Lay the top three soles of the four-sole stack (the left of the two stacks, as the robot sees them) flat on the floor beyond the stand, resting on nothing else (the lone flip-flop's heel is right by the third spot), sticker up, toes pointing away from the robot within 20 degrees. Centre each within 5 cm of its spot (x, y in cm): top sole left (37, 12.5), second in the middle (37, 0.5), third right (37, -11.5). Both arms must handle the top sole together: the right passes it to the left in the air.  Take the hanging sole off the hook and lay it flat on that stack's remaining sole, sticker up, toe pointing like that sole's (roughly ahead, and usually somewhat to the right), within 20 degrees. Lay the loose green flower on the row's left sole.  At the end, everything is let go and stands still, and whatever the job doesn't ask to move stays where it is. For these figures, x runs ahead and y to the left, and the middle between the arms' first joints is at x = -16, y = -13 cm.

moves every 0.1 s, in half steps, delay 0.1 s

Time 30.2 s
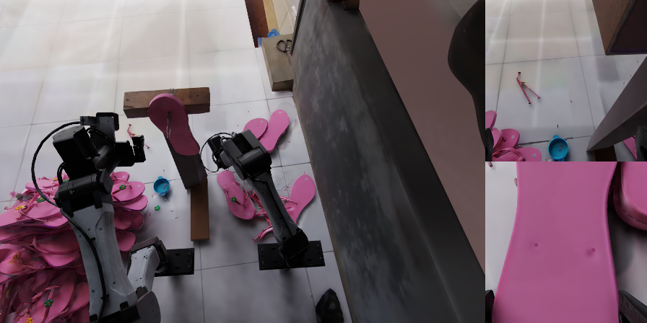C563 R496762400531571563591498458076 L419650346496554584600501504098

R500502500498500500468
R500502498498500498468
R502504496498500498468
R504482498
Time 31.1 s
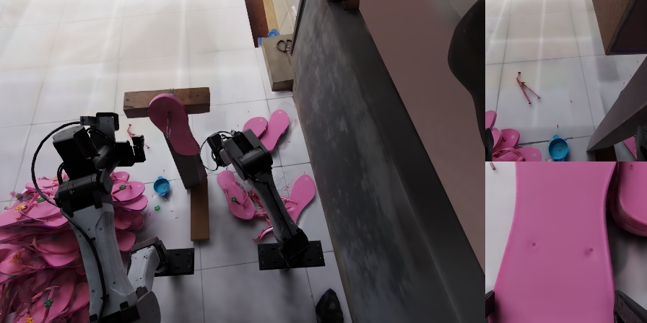C563 R495756401530572563592495462073 L418650346496555584600500504098

R439438526502450504490 L451544527481484486500
R439454524502448504490 L444554534478482484500
R448460520504456504490 L452542531482484484500
R445454522505456507490 L452536531486482484500
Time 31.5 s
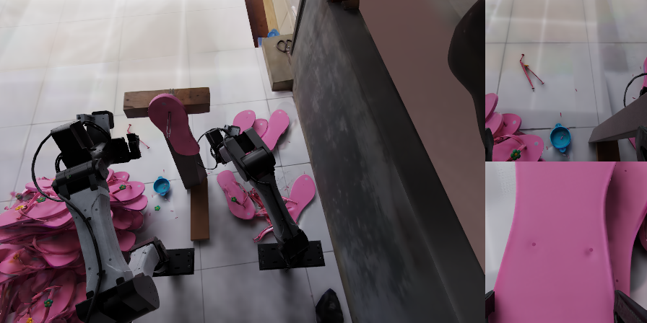C563 R488754403517574565598493483073 L410662351494567574599494513098

R441448524507456509490 L450524531489480487500
R443446524509458509490 L450522531489480487500
R439444524509456509490 L446534536485478486500
R437442523511454511490 L444538538483476486500
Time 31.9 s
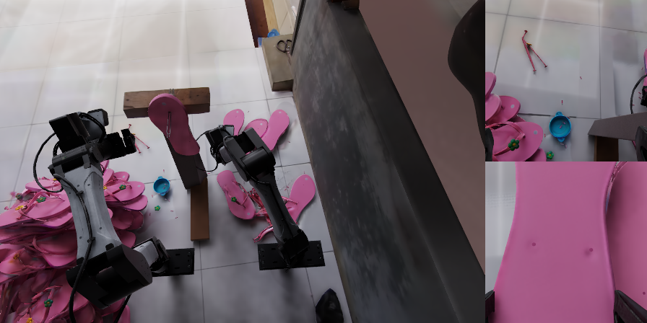C563 R483754403506575566600493498073 L404668354494573568597488522098

R439442524511458511490 L448532535485476488500
R435440523511456511490 L450536535485474486500
R431440523511454511490 L450540535483472486500
R435438525513458513490 L454534533485474488500
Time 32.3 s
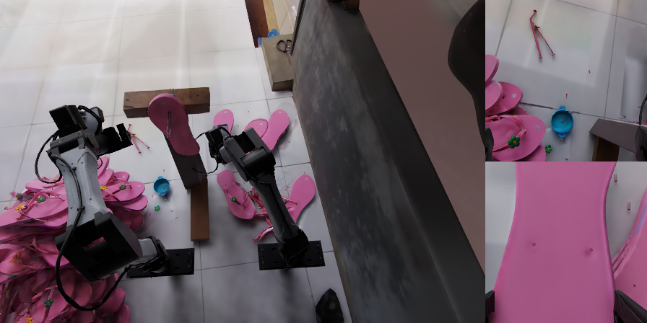C563 R477754403494577564598494517073 L397677360493581559593484533098

R431438527513454513490 L454544533483472486500
R429440525513452513490 L456550532482468484500
R435444523513456513490 L461542528483472486500
R434450517511454513490 L463548530481470486500
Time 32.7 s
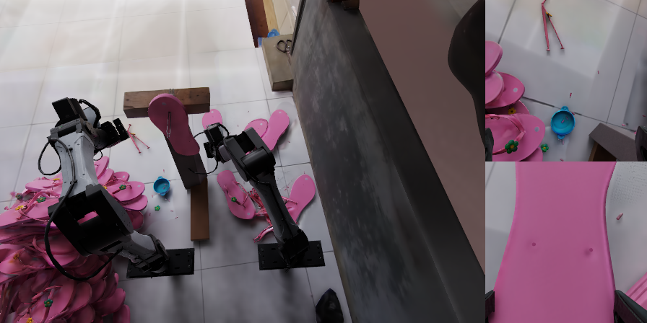C563 R469752404479576561593496537073 L391686367493587548586481547098

R432456513511452511490 L465554530480468484500
R440460512509458511490 L471544527481472486500
R441470508507454511490 L477554528479468486500
R440482500503450508490 L483560528478466484500
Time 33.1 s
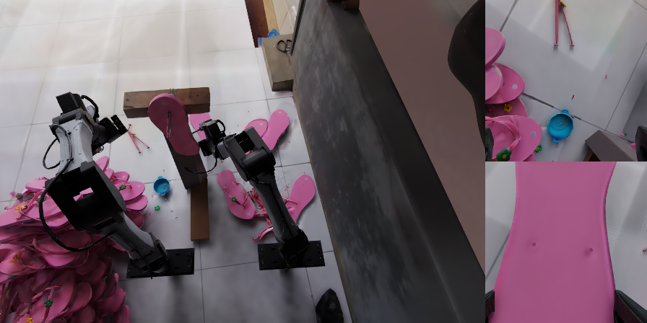C563 R463748405468574559586497551073 L386694372494591540579480558098

R450490497503456506490 L485548525481470488500
R449494492501454506490 L493558525479468486500
R447496488499452506490 L497564526475464485500
R452492493501458506490 L497550524481470488500
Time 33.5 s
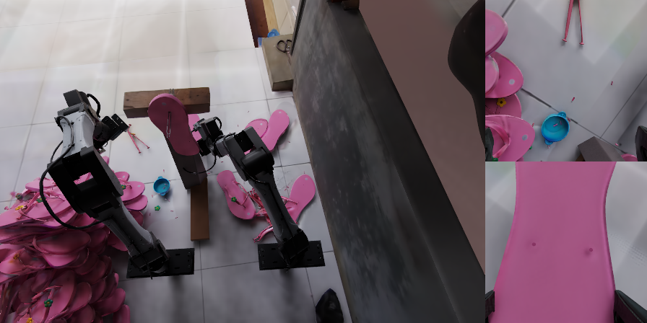C563 R455748404456574551574497568073 L383703378495595530566481572098

R449492488501454508490 L504562523479466488500
R447494484501450506490 L510566519475462485500
R453494485499456508490 L508554521479468490500
R450494481499454508490 L518562522479466490500
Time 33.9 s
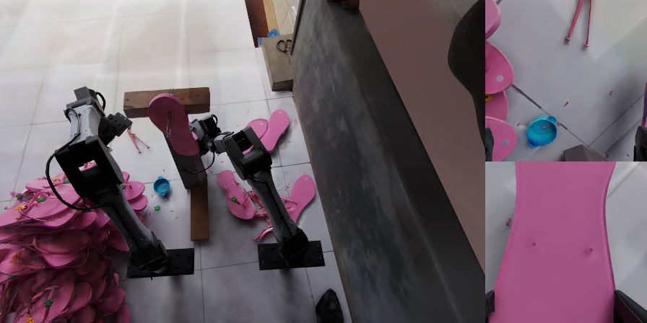C563 R449749404447574542560497580073 L384713384497597522554483582098

R448496476499450508490 L527566515475462489500
R452494479499456508490 L523554515479466492500
R452496477499454508490 L531562515479464492500
R451498473497452508490 L537566512477460491500
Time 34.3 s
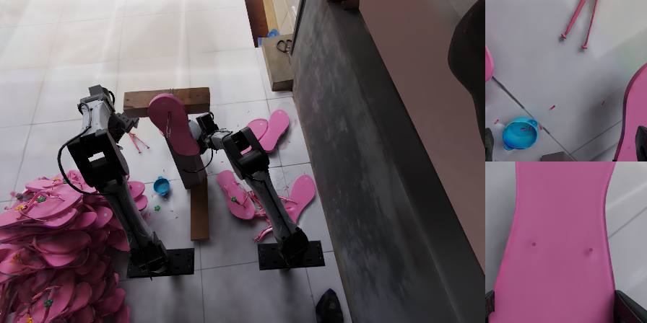C563 R444750403441574533546498589073 L388721389498599515541487590098

R452496475497454508490 L533558512479464494500
R451498467497454508490 L545564511479464494500
R452498461495452508490 L551564508479464494500
R450498460495452508490 L549560507478466496500
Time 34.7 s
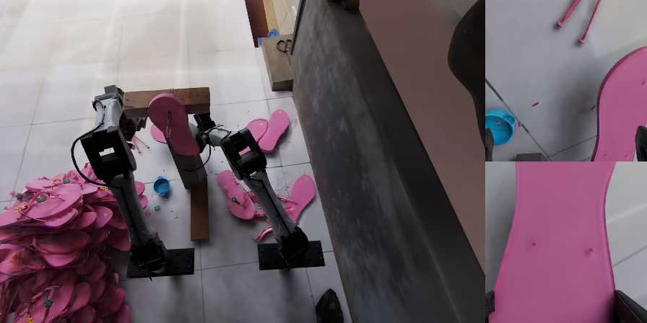C563 R439751403437574524533497595073 L393729394500599510528490595098

R452498461495454508490 L548556505480472496500
R460500459493458507490 L543548497482478498500
R466500460493462507490 L535540490484482498500
R472498463493468507490 L525532489486484500500
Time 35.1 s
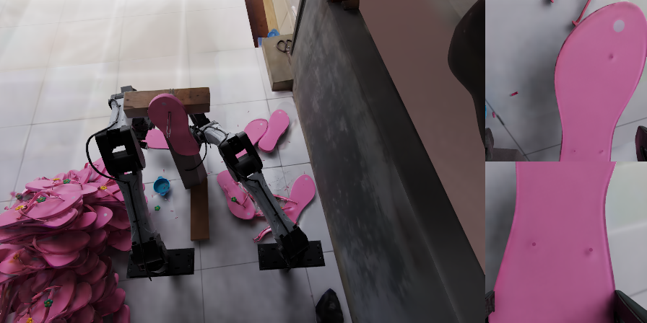C563 R433752401434574513516497599073 L401736399501600506518494598098

R482494466493476509490 L521528488486488500500
R485490470493482509490 L519526488488492501500
R486488476493486511490 L518526484488494501500
R486486480495488512490 L516526484488494501500
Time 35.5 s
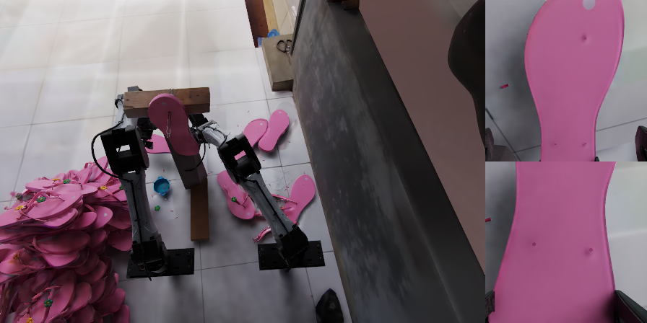C563 R432753399434575508509498600073 L405738400501600505513494599098

R484486482495488512490 L516528484488494501500
R486486484495488512490 L516530484488496501500
R485486486497490510490 L516530486488496501500
R489490489497492508490 L510526485488496501500
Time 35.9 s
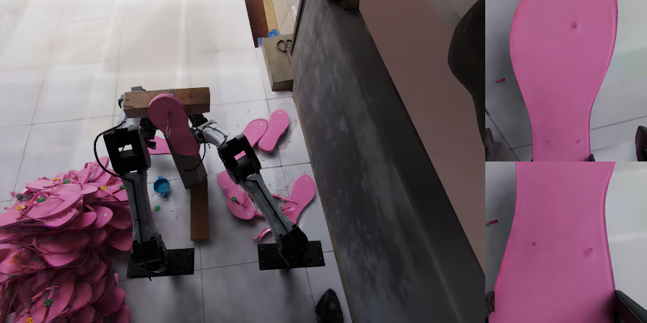C563 R431752397433574505507499600073 L407739400502600505512495599098

R495494493497496506490 L506524485488496501500
R496496496 L502518484490498501500
L500516482490498501500
L500514480490498501500
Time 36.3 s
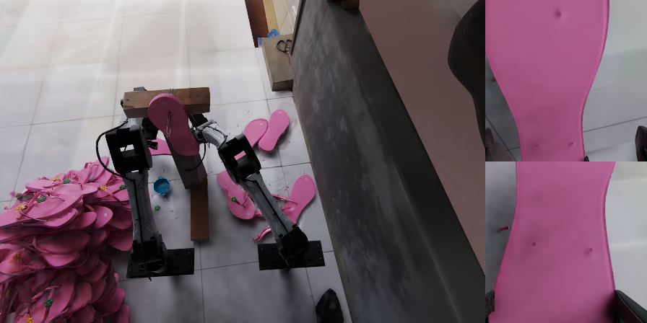C563 R430751396430571502504501600073 L408740401502600505512495599098

L500514480490498501500
L500514480490498501500
L502514482490498501500
L501510488492500501500
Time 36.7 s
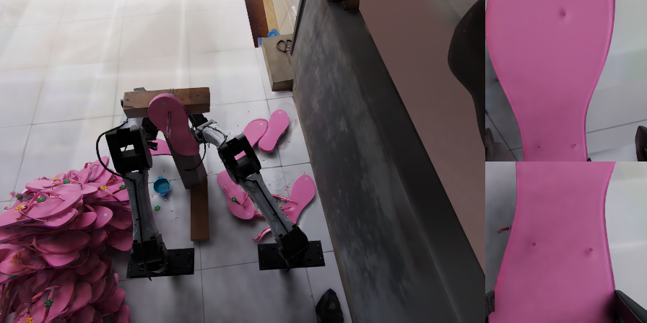C563 R430751396430571502504501600073 L408742399501600502511498599098

L501504494
L500496502
L500492504
L499492506
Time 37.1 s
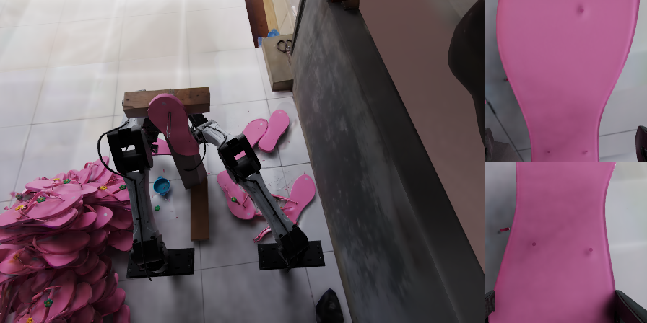C563 R430751396430571502504501600073 L408743398501600499511501599098

L500494504
L500494504
L500496502
L500496502
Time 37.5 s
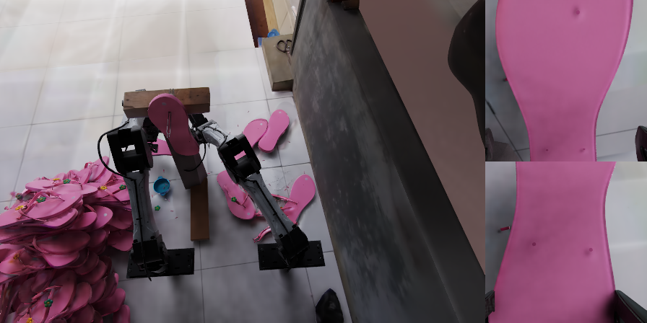C563 R430752396430571502504501600073 L408743398501600499511501599098

hold
hold
L500496502
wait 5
L510508499
L521520496500500498500
L529532493
L529530495500498496500
L522518500
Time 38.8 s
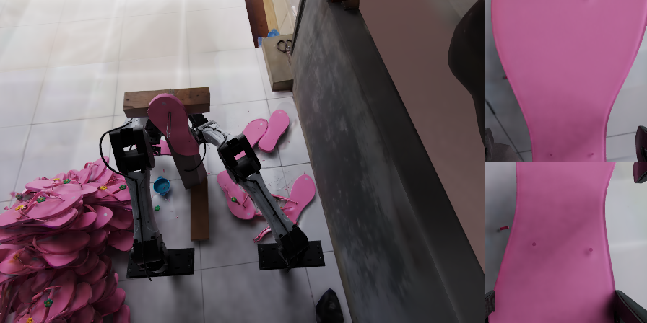C563 R430752396430572502504501600073 L411747396501600497513503599098

L512514505506496497500
L508516505504496496500
L506514505504496496500
L505508507504496496500
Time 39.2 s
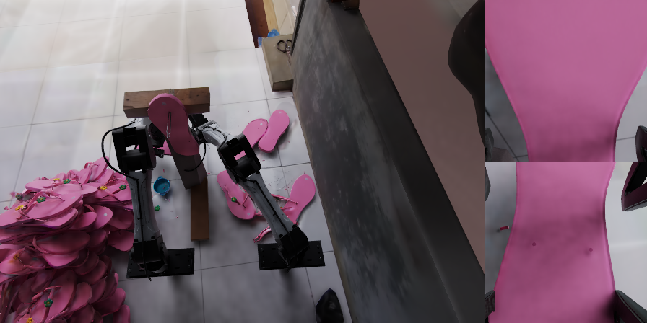C563 R430752396430572502504501600073 L413750396501600497513503599098

L506512503
L506518499
L506524497
L507528495
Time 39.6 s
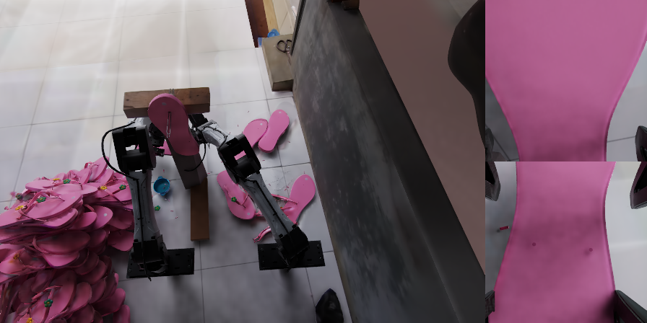C563 R430752396430572502504501600073 L413751398501600500512500599098

L507526493
L507526489496498496500
L507526487496498496500
L507526487494498495500
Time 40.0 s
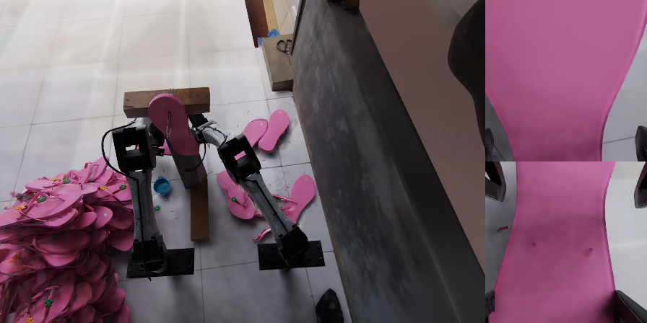C563 R430752396430572502504501600073 L413751398501600501512499599098

L507520491496498496500
L507518493496498496500
L507518493496498496500
L505518492
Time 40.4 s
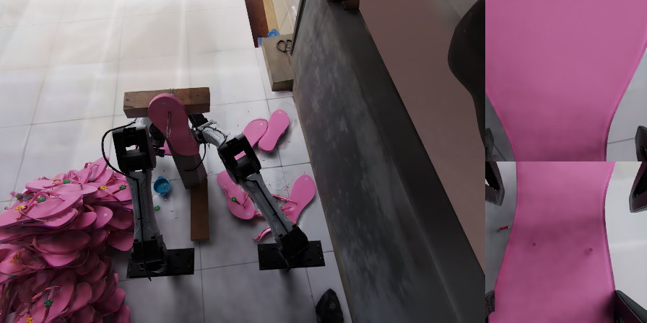C563 R430752396430572502504501600073 L413752398501600500512500599098

L505516492
L503510494
L500504498
hold
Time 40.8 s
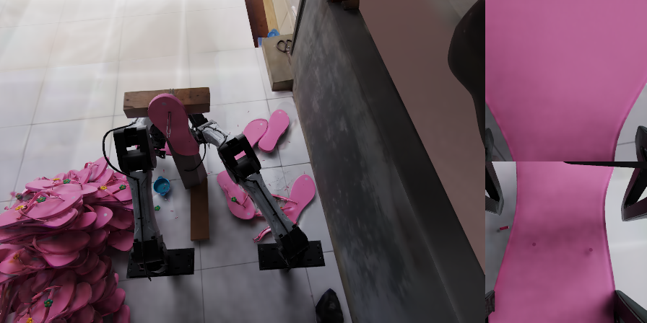C563 R430752396430572502504501600073 L414754397503600499511501599098

hold
L500500498500500500460
L500500498500500500460
L500500498500500500461
